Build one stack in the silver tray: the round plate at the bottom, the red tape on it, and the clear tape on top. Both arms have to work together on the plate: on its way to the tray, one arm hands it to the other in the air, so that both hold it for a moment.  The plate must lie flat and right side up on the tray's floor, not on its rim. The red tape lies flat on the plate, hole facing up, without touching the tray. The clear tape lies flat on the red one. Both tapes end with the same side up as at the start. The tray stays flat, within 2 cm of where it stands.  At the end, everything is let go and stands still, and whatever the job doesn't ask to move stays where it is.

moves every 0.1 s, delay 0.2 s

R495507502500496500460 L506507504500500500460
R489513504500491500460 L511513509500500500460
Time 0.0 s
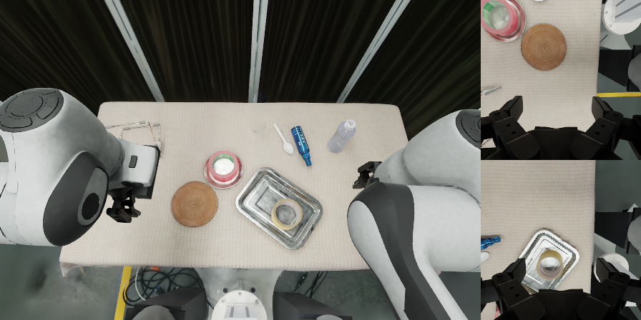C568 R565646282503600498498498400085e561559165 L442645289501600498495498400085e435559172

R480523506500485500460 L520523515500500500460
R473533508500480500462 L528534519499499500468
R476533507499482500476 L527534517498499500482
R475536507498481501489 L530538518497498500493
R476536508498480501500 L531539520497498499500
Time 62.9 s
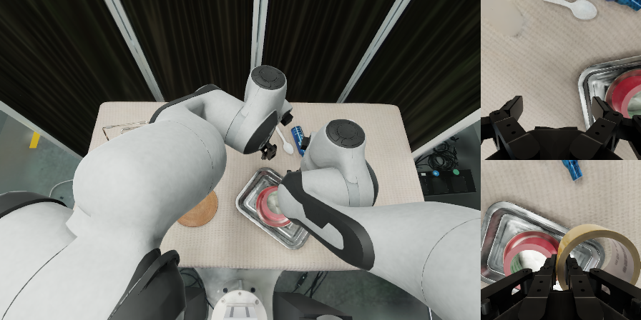C568 R544688305500600500598500478010e559552216 L509686340497600502565503424085e460566248

R467496492501504500490 L500509544497502497500
R468496493501504500490 L501509544497502497500
R472496495501504501490 L502510541497502496500
R473496496501504501490 L503510539497502496500
R474496497501504501490 L503510537498501496500
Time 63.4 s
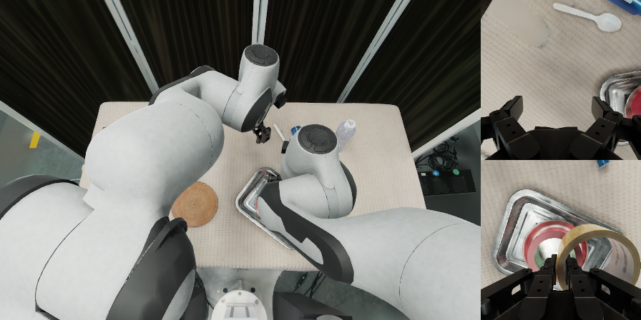C568 R532688302500600500598500478010e557552215 L505685353496600502564504424085e460571254

R477496498501504500490 L503511534498501496500
R482497499501504500490 L505511526498502496500
R485497500501504500490 L506511523498502496500
R488498500501504500490 L506511520498502496500
R488498501500503500490 L505510520497502496500
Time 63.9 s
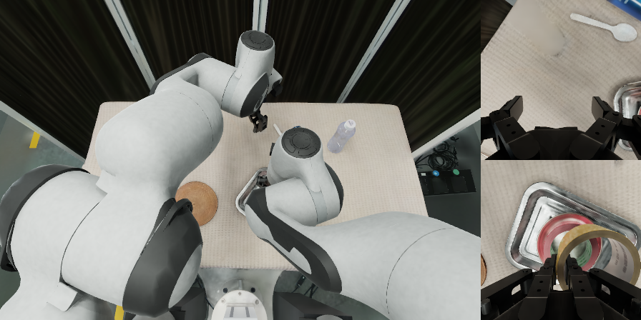C568 R524688301500600501598500478010e556553215 L503685362496600502565504424085e461575259

R488498501500503500490 L504510520497502496500
R487499501500503500490 L504510521498502496500
R486499500500504500490 L504510521498502495500
R489500500500504500490 L506511517498502495500
R491500500500504500490 L506511514498502496500
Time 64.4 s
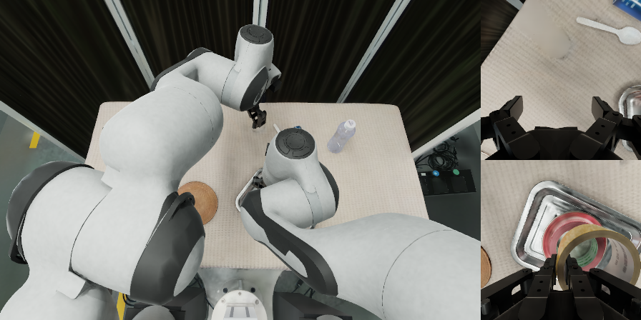C568 R521687301500600501598500478010e555553214 L502684365496600502564504424085e461577262

R494501501500504500490 L507511511498501496500
R495501502500503500490 L507511510498501496500
R495501502500503500490 L507511510498501496500
R495501502500503500490 L507511510498501496500
R495501502 L506510510498502496500
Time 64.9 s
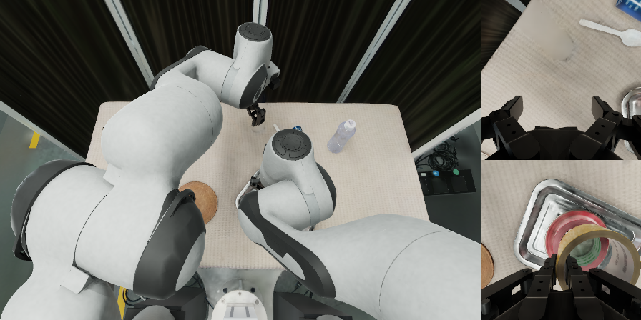C568 R520687300500600502598500478010e555553214 L502685367497600501565503424085e461578263

R496501501 L504507509499501497500
R498502501 L503503506
R499502501 L503499502
R500502501 L503496499
R500502501 L502495497
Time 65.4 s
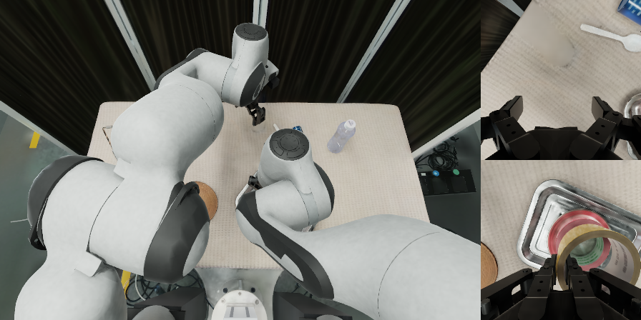C568 R519687301500600502597500475010e555553214 L503688370500600500564500423085e462582266

L501496496
L499497496
L498498496
L497498497
L498498497
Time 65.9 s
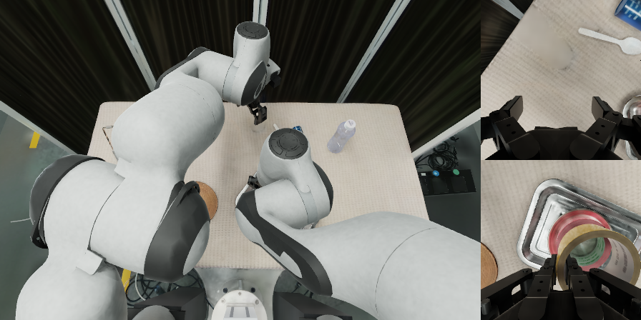C568 R518687301500600501597500475010e555553215 L505688370500600500564500423085e462582266

L498498496
L499498496
L499499496
L499500496
L499501497
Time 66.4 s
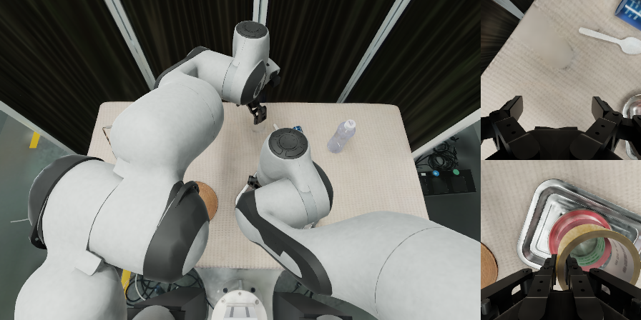C568 R518687301500600501597500475010e555553215 L504687370500600500564500423085e462582266

hold
hold
hold
L500500502
L500500502
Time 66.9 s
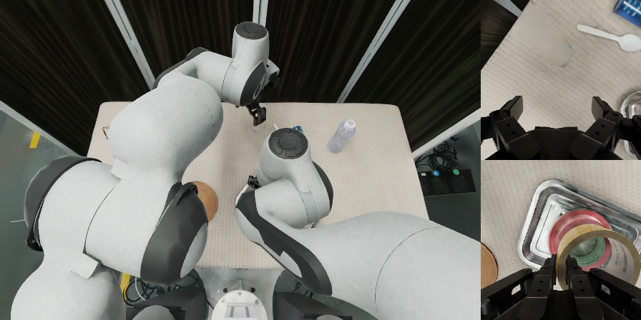C568 R518687301500600501597500475010e555553216 L504687369500600499564499423085e461581265

R502507499 L500500502
R502512498 L500500502
R502515498
R501518498
R501519500
R501518500
R501517500
R501513501
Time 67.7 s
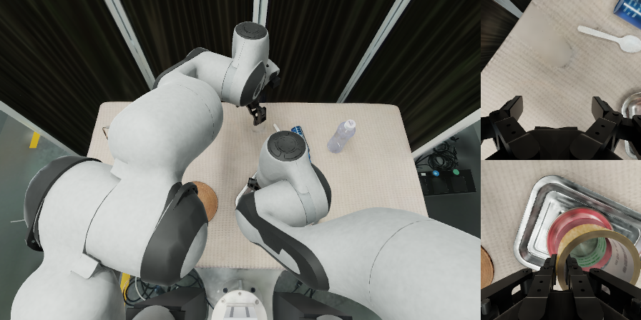C568 R519691300500600500597500476010e554553218 L504687369500600500564499423085e461581265

R502513501
R502513501
R502512501
R502510501
R502508500
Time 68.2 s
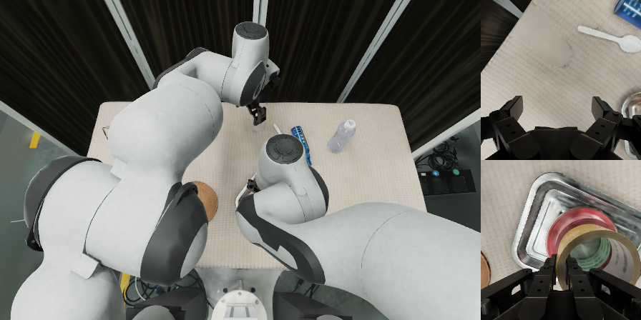C568 R518694300501600500597500476010e554554221 L504687369500600500564499423085e461581265

R502506501
R502505501
R502504500
R502503500
R502502499
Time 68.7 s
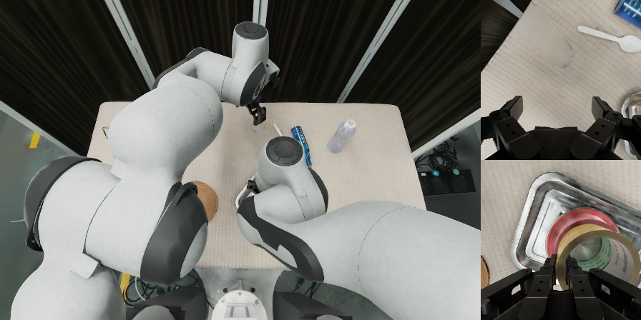C568 R518696300500600501597500476010e553554222 L504687369500600500564499423085e461581265

R502502499
R502502499
R502502499
R502502499
R502502499
R502502499
R502502499
R502502499
R502502499
R502502499499500500522
R502502499499500500522
R502502499499500500522
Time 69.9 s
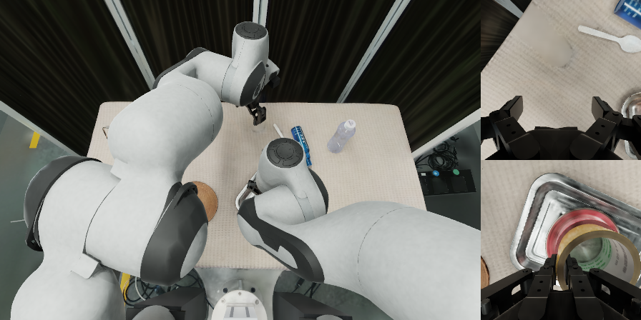C568 R518696300500600502597500475010e553554222 L504687369500600500564500423085e461581265

R501501500500500500513
R498499501
R497497502
R497497501
R497497501
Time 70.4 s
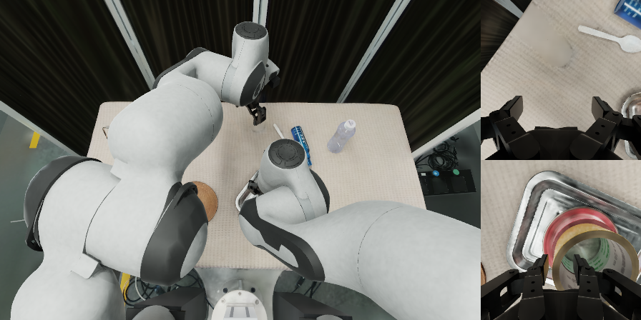C568 R519697300500600501597500475032e554555223 L504687369500600500564500423085e461581265

R497497501
R497497501
R498497501
R498498500
R498490500500500500540
R499482499500500500540
R499466498499500500540
R501452496499500500540
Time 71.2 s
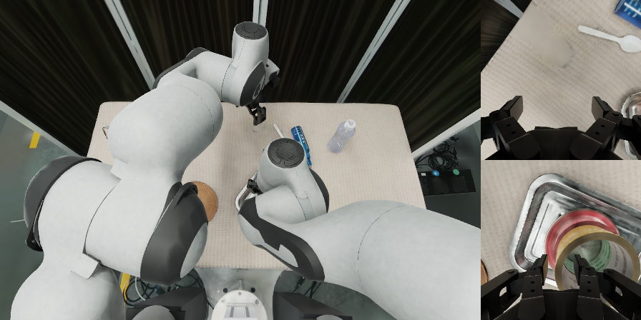C568 R519696301500600502597501475039e554554222 L504687369500600500564500423085e461581265

R501443495499500500529
R500439493500500501518
R499449491500500502506
R498460489
R498476489498500503500
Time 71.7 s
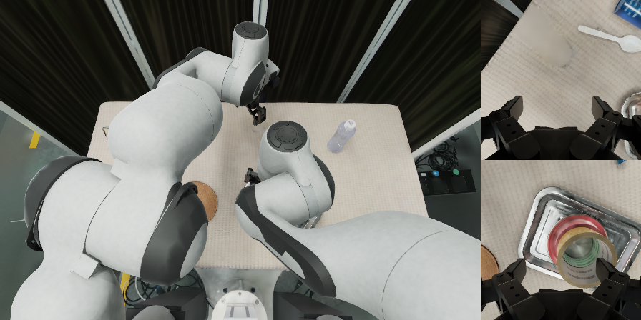C568 R519682303502600502597498475085e555552213 L504687369500600500564500423085e461581265

R498488490498499503500
R498495491497499503500
R498498491497499503500
R498498491497500503500
R497498492498500503500
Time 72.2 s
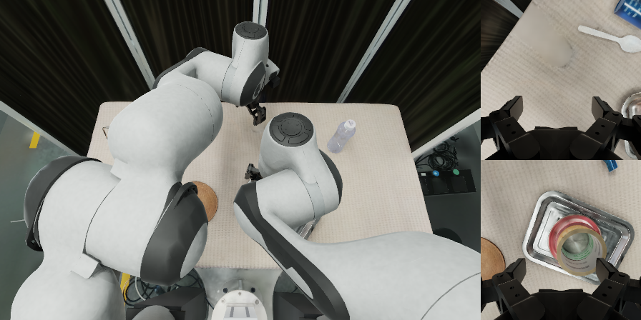C568 R519674302503600503597498475085e556551206 L504687369500600500564500423085e461581265

R498497494
R500497495
R501497496
R501497497
R502499498
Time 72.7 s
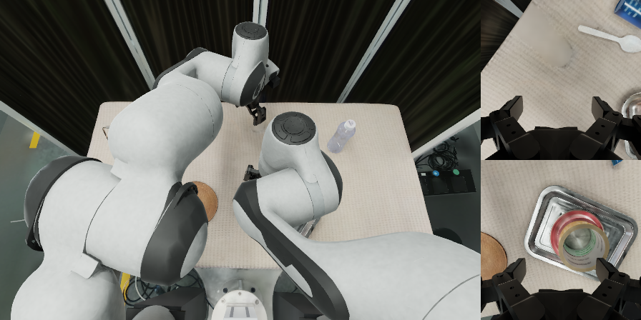C568 R518674301500600501597500475085e556551206 L504687369500600500564500423085e461581265

R502500498
R502501498
hold
hold
hold
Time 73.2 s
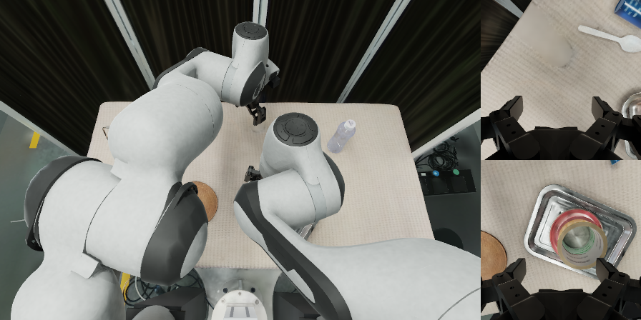C568 R519674300500600501597500475085e557551204 L504687369500600500564500423085e461581265

R499500502
R499500502
R499500502
R499500502
R499500502
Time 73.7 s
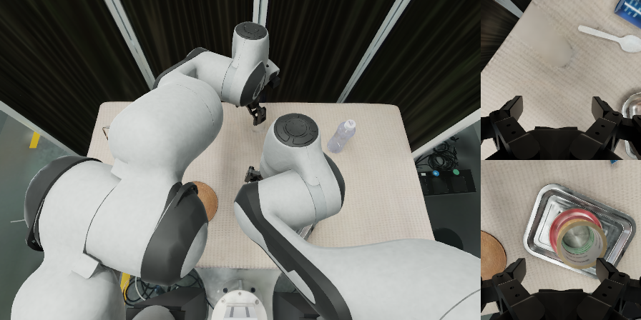C568 R519674300500600501597500475085e557551204 L504687369500600500564500423085e461581265

R499500502
hold
hold
hold
hold
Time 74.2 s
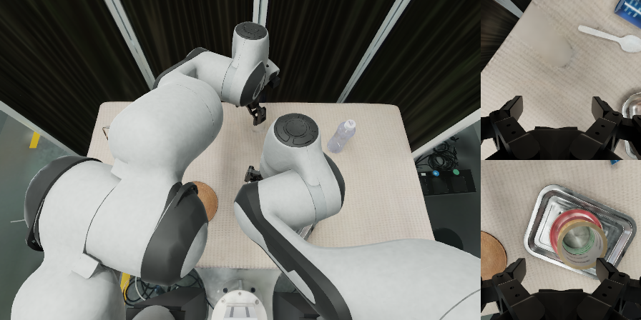C568 R519674300500600502597501475085e557551204 L504687369500600500564500423085e461581265

hold
hold
hold
hold
hold
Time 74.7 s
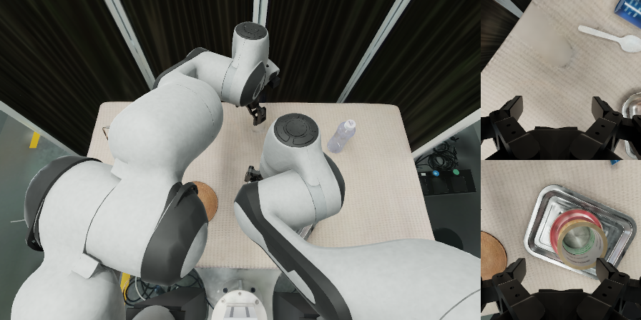C568 R519674300500600502597501475085e557551204 L504687369500600500564500423085e461581265

done
